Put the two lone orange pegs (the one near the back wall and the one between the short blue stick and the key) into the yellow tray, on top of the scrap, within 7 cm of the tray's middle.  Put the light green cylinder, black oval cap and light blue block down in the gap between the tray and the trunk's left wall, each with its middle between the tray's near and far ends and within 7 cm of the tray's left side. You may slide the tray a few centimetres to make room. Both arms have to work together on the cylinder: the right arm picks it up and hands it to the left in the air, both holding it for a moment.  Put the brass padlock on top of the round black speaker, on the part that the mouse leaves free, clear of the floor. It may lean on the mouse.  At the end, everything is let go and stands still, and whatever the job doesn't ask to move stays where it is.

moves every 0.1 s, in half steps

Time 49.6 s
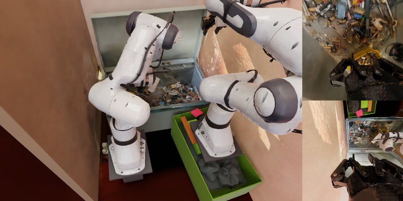C550 R574621460494594533402500482056e592583320 L481759476486599498470493405054e503598425

L554508509497512495506
L574510514496514493505
L547508508497508495500
L542508508495508496500
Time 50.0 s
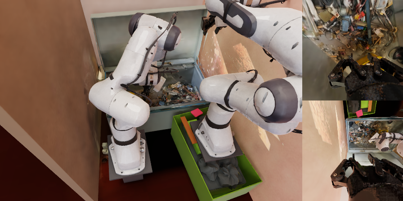C550 R574621460494594533402500482056e592583320 L492760478490599497461493408060e505599425

L555508510496512493500
L574512514495514491500
L547510508497510495500
L542510508495510496500
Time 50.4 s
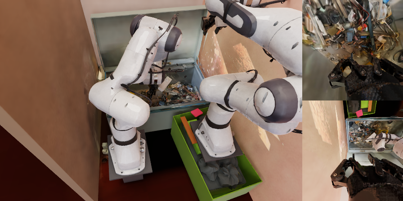C550 R574621460494594533402500482056e592583320 L504762480495600495453493412060e507601425

L555510510495512496500
L566512511496512493500
L548512507497508495500
L529516503498506496500
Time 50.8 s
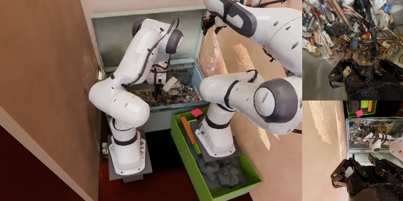C550 R574621460494594533402500482056e592583320 L514764481498600493446493416060e508603425

L522518504496506497500
L521522503496506497500
L517516503498506496500
L513512503
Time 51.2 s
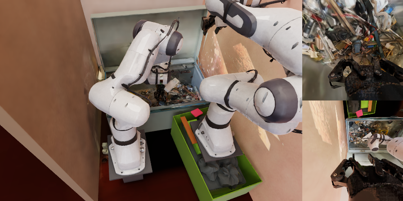C550 R574621460494594533402500482056e592583320 L519767482500600492442493419060e509607427

L512510501499502498500
L512512501499504498500
L512512501
L510510502499502498500
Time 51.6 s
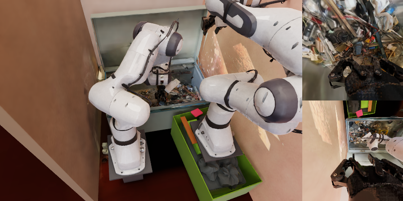C550 R574621460494594533402500482056e592583320 L521769482501600491441493420060e509608428

L508506503
L504504500
hold
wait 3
L500516500497498499500
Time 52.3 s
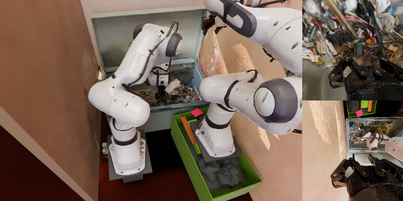C550 R574621460494594533402500482056e592583320 L522770482501600491440493420060e508610428

L500530500496496497500
L498524501
L500518500
L504514498
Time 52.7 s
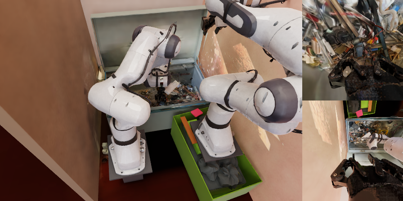C550 R574621460494594533402500482056e592583320 L521775482503599489441493419060e507613430

L504520498
L500518500
L503512501
L502510499
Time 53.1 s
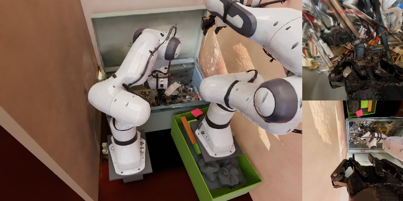C550 R574621460494594533402500482056e592583320 L521778481502599489441493419060e508616431

L502512499
L500512500
L503508501
L501506502500500500460
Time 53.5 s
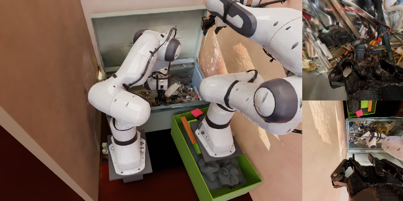C550 R574621460494594533402500482056e592583320 L521780481502599489441493419060e508618431

L500502500500500500460
L500500500500500500460
L501502497500500500460
L501502497500500500461
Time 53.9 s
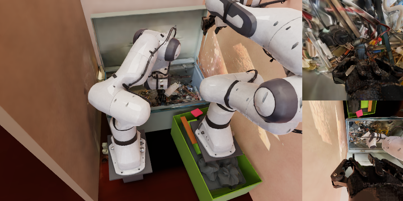C550 R574621460494594533402500482056e592583320 L521780481503599489441493419033e508618431

L502504499500500500467
L502504499500500500467
L502504499500500500467
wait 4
L502482499
L500460500
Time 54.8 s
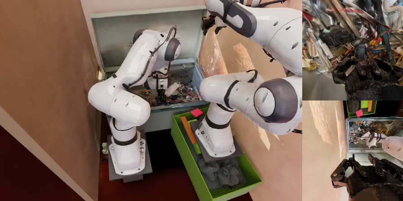C550 R574621460494594533402500482056e592583320 L522778482503599489441493419033e508616431

L480440492502494504490
L459436485503488505490
L441456476505484509490
L438470475505482509490
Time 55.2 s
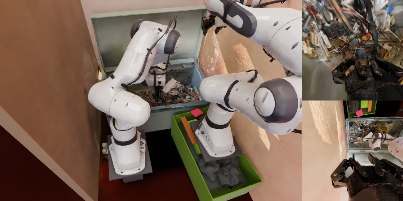C550 R574621460494594533402500482056e592583320 L515768480501600491448493415033e506606428

L436478476504482512490
L439474477503482510490
L437472478505480509490
L436472476505480509490
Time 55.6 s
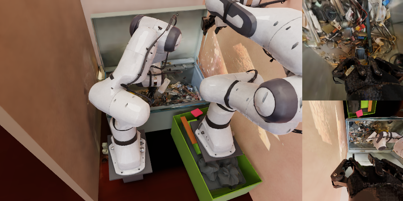C550 R574621460494594533402500482056e592583320 L501764475495600493461492408033e506601425

L434474475505482511490
L436474476504482512490
L438476475505482509490
L436480476505480509490
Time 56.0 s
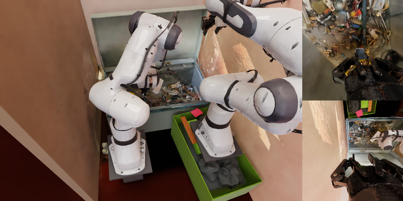C550 R574621460494594533402500482056e592583320 L488759471488599495475492404033e506596423

L433482478505480509490
L433484478504482512490
L435486479505482511490
L436490476505480509490
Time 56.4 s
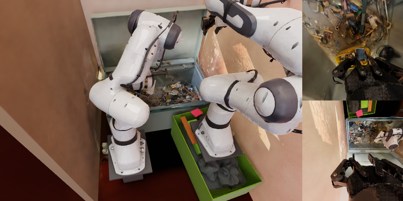C550 R574621460494594533402500482056e592583320 L472757466481598496491494401033e505595423

L435492477505480509490
L432494481505482509490
L434496480505482509490
L433500478503482510490
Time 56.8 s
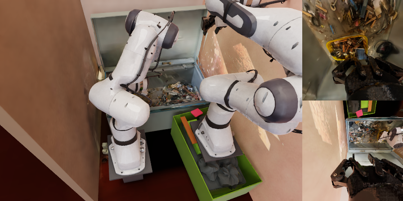C550 R574621460494594533402500482056e592583320 L459756462476597496504497400033e503595424

L430504482502486508490
L433510483504488507490
L433514483503490505490
L439530486
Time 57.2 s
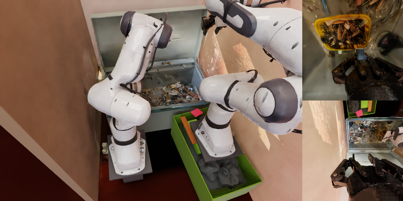C550 R574621460494594533402500482056e592583320 L445758458471596495514499401033e497599428

L447542493
L461540495
L476538497
L494536501
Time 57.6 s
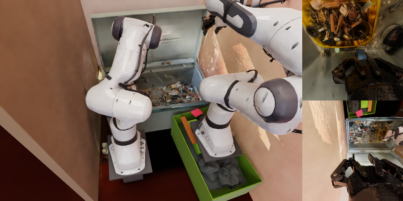C550 R574621460494594533402500482056e592583320 L436767456472596495514499401033e486606435

L494540501
L492522502
L496514502
L501514502
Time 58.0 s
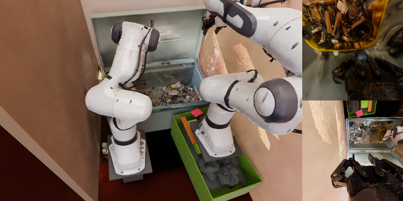C550 R574621460494594533402500482056e592583320 L435772456472596495514499401033e485611437

L500522500
L496518502
L499512503
L501510502
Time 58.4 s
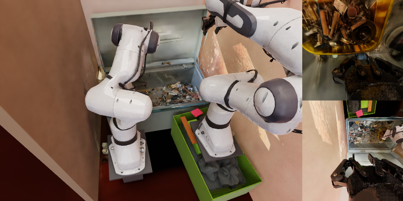C550 R574621460494594533402500482056e592583320 L435775456472596495514499401033e484614438

L500512500
L498512501
L496508502
L498504501503500501514
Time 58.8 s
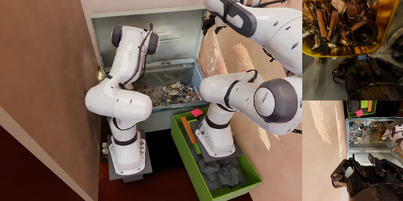C550 R574621460494594533402500482056e592583320 L435777456471596495514499401033e484617439

L500502500503500501511
L499500498500500500511
L498498501500498500506
hold
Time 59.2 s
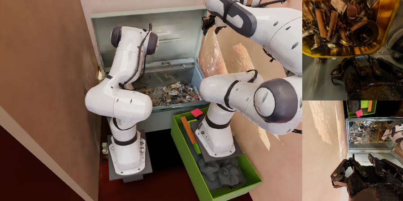C550 R574621460494594533402500482056e592583320 L436778456471596495514499401044e483617439

hold
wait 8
L504472500
L507446501
L524416503497502499495
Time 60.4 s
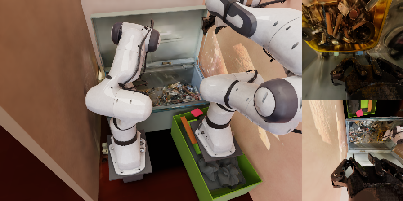C550 R574621460494594533402500482056e592583320 L437770457471596496514500401044e486610437

L537408506498502501495
L540432513500506500500
L537458515500512500500
L523486524497524499500
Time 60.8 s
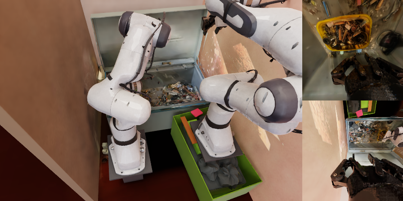C550 R574621460494594533402500482056e592583320 L445757460471596497507499400039e495598429

L524492533496534497500
L531500538497536495500
L529502539499536494500
L527504540500536496493
